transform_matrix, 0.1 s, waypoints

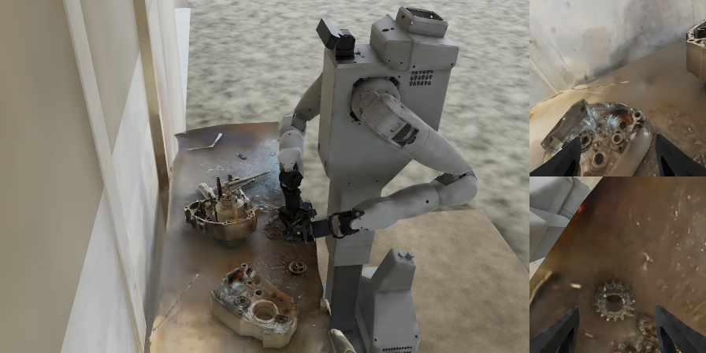R 243 100 58, -12 18 -98, 83 56 0, 59. L 313 306 199, 97 -6 -23, -15 -89 -42, 58. Camera 518 1582 1319, -9 -82 -56, -99 10 0
right matrix: -0.548 0.829 -0.115 0.243 0.810 0.560 0.176 0.100 0.210 0.003 -0.978 0.058; gripper: 0.059
left matrix: 0.175 -0.155 0.972 0.313 -0.445 -0.893 -0.062 0.306 0.878 -0.422 -0.226 0.199; gripper: 0.058

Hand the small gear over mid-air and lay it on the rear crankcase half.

right matrix: -0.556 0.822 -0.121 0.243 0.806 0.569 0.163 0.100 0.203 -0.007 -0.979 0.038; gripper: 0.058
left matrix: 0.185 -0.162 0.969 0.312 -0.443 -0.894 -0.065 0.306 0.877 -0.417 -0.237 0.199; gripper: 0.059
